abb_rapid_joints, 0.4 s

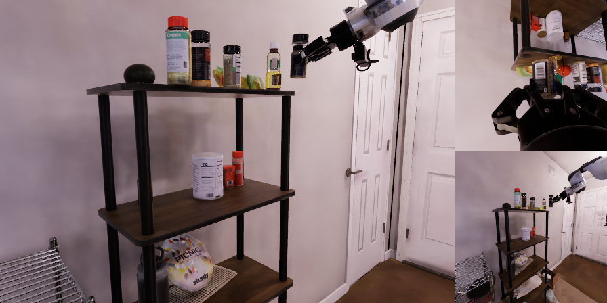R joints 6 11 -45 -82 69 116 -74, 700 -259 439, 82 35 -45, -38 92 3, 52. Camera 119 540 293, 75 -64 -15, -65 -76 -1
MoveAbsJ [6.1,11.1,-45.4,-81.7,69.0,115.6,-73.8], vmax, fine, tool0;
g_MoveTo 51.8;

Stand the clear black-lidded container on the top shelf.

MoveAbsJ [-5.6,30.6,-43.1,-57.4,79.0,109.3,-68.8], vmax, fine, tool0;
g_MoveTo 12.4;
